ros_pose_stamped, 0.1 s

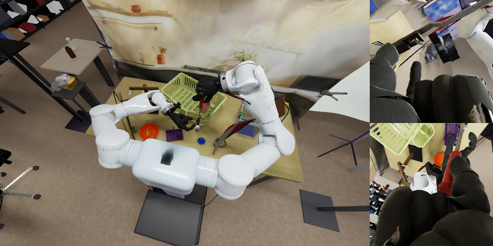R 339 -58 469, -30 10 -95, -25 -97 -2, 15, tips 19 -127 204, 12 -160 187, -4 -126 111, 10 -126 101, 20 -115 89. L 327 -29 284, 42 -76 -50, -87 -49 0, 32, tips 7 135 198, 15 173 190, -1 135 104, 16 126 89, 28 121 85. Camera -138 -92 1042, 50 12 -86, 24 -97 0
right_pose: {position: {x: 0.3395, y: -0.0583, z: 0.4690}, orientation: {x: -0.980, y: 0.125, z: 0.155, w: 0.032}}
right_gripper: {position: 0.0153}
right_thumb: {thumb_x: 0.0191, thumb_y: -0.1269, thumb_z: 0.2045}
right_index: {index_x: 0.0125, index_y: -0.1598, index_z: 0.1874}
right_middle: {middle_x: -0.0044, middle_y: -0.1257, middle_z: 0.1107}
right_ring: {ring_x: 0.0098, ring_y: -0.1262, ring_z: 0.1013}
right_little: {little_x: 0.0199, little_y: -0.1155, little_z: 0.0891}
left_pose: {position: {x: 0.3269, y: -0.0290, z: 0.2836}, orientation: {x: 0.747, y: -0.436, z: 0.432, w: 0.254}}
left_gripper: {position: 0.0324}
left_thumb: {thumb_x: 0.0071, thumb_y: 0.1351, thumb_z: 0.1980}
left_index: {index_x: 0.0146, index_y: 0.1726, index_z: 0.1895}
left_middle: {middle_x: -0.0013, middle_y: 0.1346, middle_z: 0.1041}
left_ring: {ring_x: 0.0159, ring_y: 0.1261, ring_z: 0.0886}
left_little: {little_x: 0.0285, little_y: 0.1214, little_z: 0.0849}

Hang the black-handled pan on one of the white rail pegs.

right_pose: {position: {x: 0.3396, y: -0.0584, z: 0.4688}, orientation: {x: -0.980, y: 0.124, z: 0.154, w: 0.032}}
right_gripper: {position: 0.0000}
right_thumb: {thumb_x: 0.0188, thumb_y: -0.1276, thumb_z: 0.2044}
right_index: {index_x: 0.0124, index_y: -0.1599, index_z: 0.1875}
right_middle: {middle_x: -0.0044, middle_y: -0.1257, middle_z: 0.1106}
left_pose: {position: {x: 0.3358, y: -0.0399, z: 0.2752}, orientation: {x: 0.742, y: -0.448, z: 0.429, w: 0.255}}
left_gripper: {position: 0.0359}
left_thumb: {thumb_x: 0.0080, thumb_y: 0.1359, thumb_z: 0.1975}
left_index: {index_x: 0.0146, index_y: 0.1725, index_z: 0.1895}
